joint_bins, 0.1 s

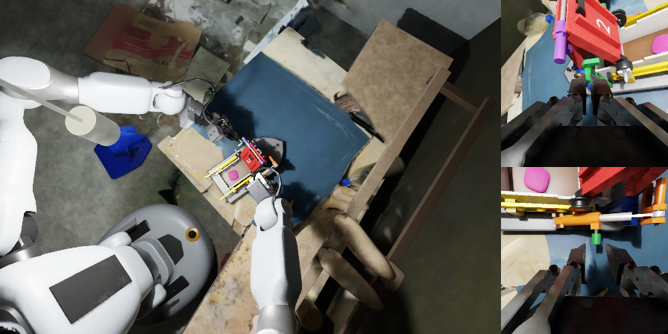R joints 42 74 -111 82 70 -19 -20, 552 -25 102, 21 27 -94, 98 -1 21, 27. L joints -18 -34 83 -82 -26 -22 18, 569 173 126, 39 -70 -60, -83 1 -56, 8. Camera 463 -40 1087, 8 11 -99, 81 -59 0

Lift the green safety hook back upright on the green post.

128 128 128 128 128 128 128 68 128 127 128 130 127 128 129 15
